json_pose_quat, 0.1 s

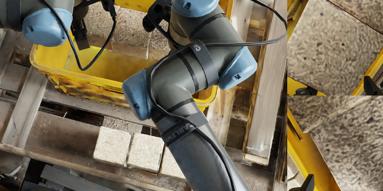R 476 -23 341, 6 0 -100, 90 -42 5, 88. L 474 236 351, -4 0 -100, -84 -54 4, 72. Camera 129 -19 1151, 27 7 -96, 25 -97 0
{"right": {"position": [0.476, -0.023, 0.341], "rotation": [0.015, 0.843, 0.536, 0.028], "gripper": 0.088}, "left": {"position": [0.474, 0.236, 0.351], "rotation": [0.010, 0.876, -0.482, -0.019], "gripper": 0.072}}

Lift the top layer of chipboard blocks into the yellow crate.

{"right": {"position": [0.528, 0.002, 0.344], "rotation": [0.011, 0.843, 0.537, 0.032]}, "left": {"position": [0.526, 0.251, 0.352], "rotation": [0.013, 0.875, -0.484, -0.015]}}
